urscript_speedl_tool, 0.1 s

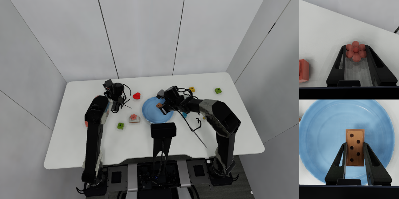R 63 822 507, -47 77 43, 67 0 74, 31. L -289 855 678, -51 34 79, 84 -1 55, 37. Camera 878, -1 83 56, 100 1 0

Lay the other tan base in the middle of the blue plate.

speedl(in_tool([0.006, -0.025, 0.020, 0.05, -0.03, -0.02]), a=5) # right
rq_move(209) # right
speedl(in_tool([0.000, 0.000, 0.000, 0.00, 0.00, 0.00]), a=5) # left
rq_move(196) # left
